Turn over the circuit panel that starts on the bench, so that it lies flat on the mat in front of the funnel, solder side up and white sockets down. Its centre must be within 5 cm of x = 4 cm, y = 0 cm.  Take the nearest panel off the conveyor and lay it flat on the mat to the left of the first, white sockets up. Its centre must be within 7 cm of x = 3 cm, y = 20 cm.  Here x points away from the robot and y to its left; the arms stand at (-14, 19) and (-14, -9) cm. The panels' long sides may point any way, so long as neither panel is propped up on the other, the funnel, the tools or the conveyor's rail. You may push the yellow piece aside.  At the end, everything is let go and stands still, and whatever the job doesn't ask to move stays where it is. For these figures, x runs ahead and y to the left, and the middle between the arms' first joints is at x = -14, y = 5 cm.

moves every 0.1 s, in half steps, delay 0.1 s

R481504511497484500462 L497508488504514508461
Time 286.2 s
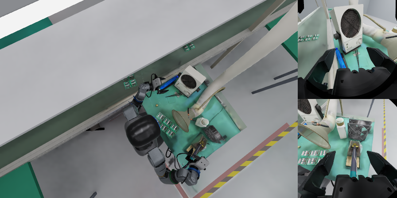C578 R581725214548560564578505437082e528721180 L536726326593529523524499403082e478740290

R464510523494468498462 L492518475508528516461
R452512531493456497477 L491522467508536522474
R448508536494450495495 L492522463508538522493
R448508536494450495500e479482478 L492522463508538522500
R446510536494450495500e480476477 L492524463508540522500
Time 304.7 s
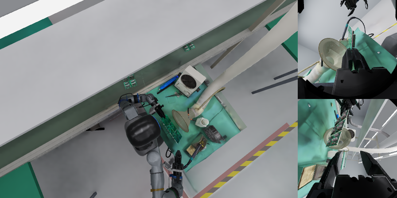C578 R548719218513512598494401512047e519676169 L531737267556512418436569466003e462733297

L501516498535508472498
L503514500534508473498
L503514500532508472498
L503514500532508472498
L503514500532508472498
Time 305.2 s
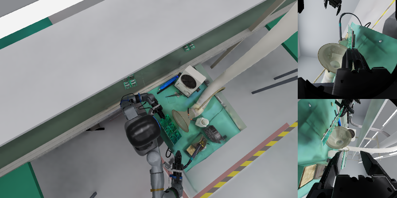C578 R549719218514512598494401513047e518676169 L531741265553522418452587492003e465735296

L504514501532508472498
L506514499532508472498
L504514501532508472498
L503514500532508472498
L503512500532510472498
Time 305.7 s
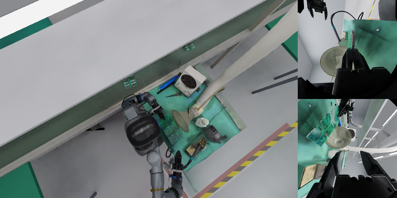C578 R549719218514512598494401513047e518676169 L531744265553532421471594518003e468737294

L503518500521506481498
L503528502509502492498
L503528502
L500524503
L502514501
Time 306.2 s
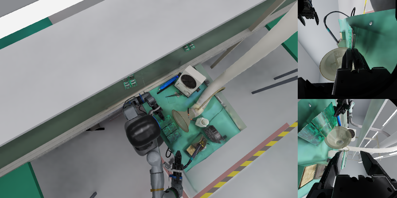C578 R549719218514512598494401513047e518676169 L531749265553536423479593529003e470739291

L502508501
L502504501499500502514e494492513
L503500500500500503508e491490521
L503510500506500505515
L503512500508498506509
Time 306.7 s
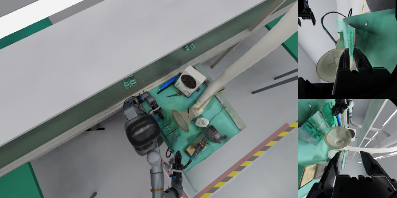C578 R549719218514512598494401513047e518676169 L531752265552539424478592532014e470738292

L500522503513498510514
L500526503514498511509
L502530501514500511513e497492513
L502528501513500510509e499492514
L503526500510500510505
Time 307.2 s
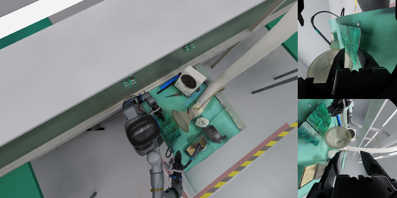C578 R549719218514512598494401513047e518676169 L530757266548551429471586542035e469737294

L504520498507498508500
L497514507503498505500
L491506518
L482502529
L478500537
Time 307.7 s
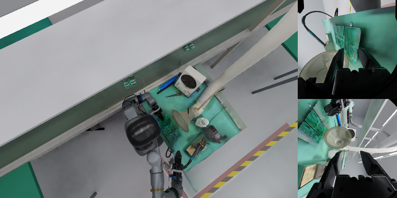C578 R549719218514512598494401513047e518676169 L528760268547556431468583546035e468736296

L476488540
L478482541e476468537
L482478532e477468535
L489476520
L496474512494498498500
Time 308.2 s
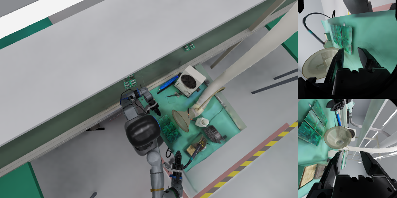C578 R549719218514512598494401513047e518676169 L523758276546557431468582547035e464731302

L496474512494498498500
L497478513
L498480512
L500482510e490478515
L500484510e490478515
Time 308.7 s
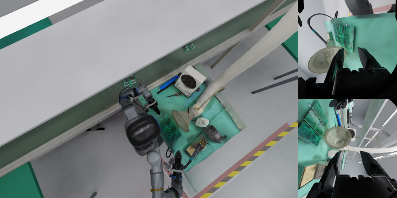C578 R549719218514512598494401513047e518676169 L521754278546555431469583546035e462727304

L501486508
L502486507
L502488507
L503492505
L503494505
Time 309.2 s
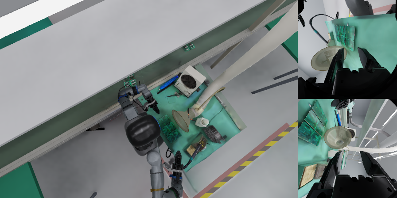C578 R549719218514512598494401513047e518676169 L521753279546555430469583546035e461725306

L503496505
L503496505
L503496505
L505496504
L503498502
hold
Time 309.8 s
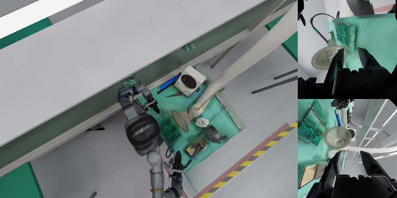C578 R549719218514512598494401513047e518676169 L521752279547554430469584544035e461724307

hold
hold
L493492522492480517525
L483486543481462533525
L479480555471452543514
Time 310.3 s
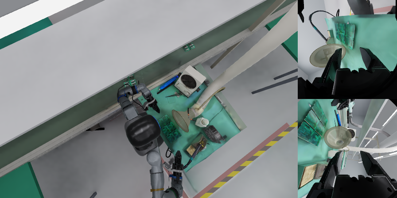C578 R549719218514512598494401513047e518676169 L519752283548557434456581538058e459720308

L483474553466448542500
L482476557467446545500
L482476557467446545500
L485476560468446543500
L485476560469446542500
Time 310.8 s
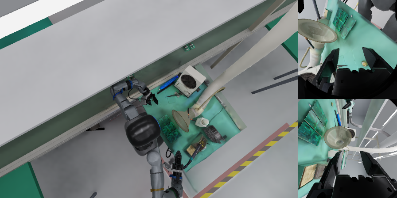C578 R549719218514512598494401513047e518676169 L513748296552561440422562495060e453703312

L486474563469446542500
L487474564470446540500
L489472565472446539500
L492468568474446538500
L494464572477444533500
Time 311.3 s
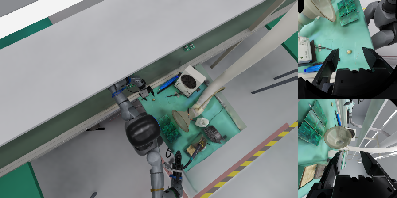C578 R549719218514512598494401513047e518676169 L506745308550568446416523451060e453690312

L485466573479444532500
L454486571480440528500
L434498573486436524500
L410512574493430515500
L395520574498428509500
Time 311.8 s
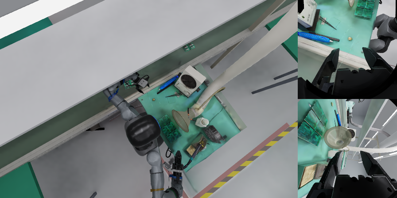C578 R549719218514512598494401513047e518676169 L496742323559571462447499415060e444692306

L383526576503428505500
L377532574504428508500
L376534572504428508500
L371536571503426510500e481536467
L380532563501432508500e489536476
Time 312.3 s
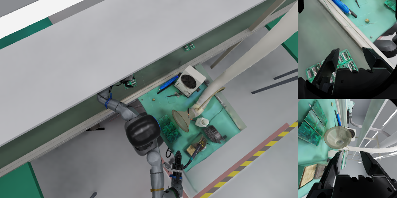C578 R549719218514512598494401513047e518676169 L474747337570571496495500400060e436697297

L388530554500438510500
L414520537498456509500
L436516523499470507500
L461510510498484506500
L476508501498492506500
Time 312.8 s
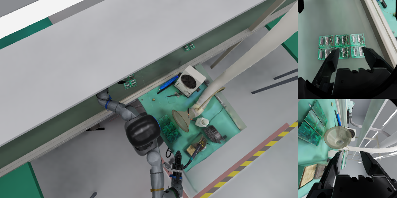C578 R549719218514512598494401513047e518676169 L456752347565573522532501405060e435703295

L485506496
L488504496
L488504496
L488502496
L490502497
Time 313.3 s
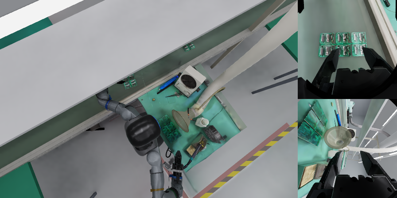C578 R549719218514512598494401513047e518676169 L455752347564574522533500406060e435703295

L493502499
hold
hold
hold
hold
